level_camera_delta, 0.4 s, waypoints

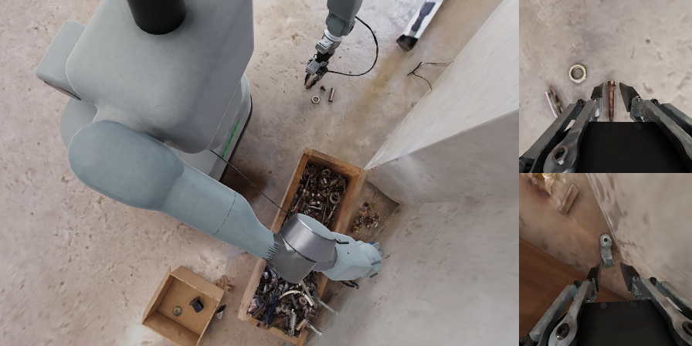R 319 1067 -203, 6 97 -25, 40 -25 -88, 36. L 224 1112 580, -24 90 -36, -77 5 63, 29. Camera 1121, 0 99 15, 100 0 0

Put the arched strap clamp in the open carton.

R497508497502500499501 L500500500500500500501
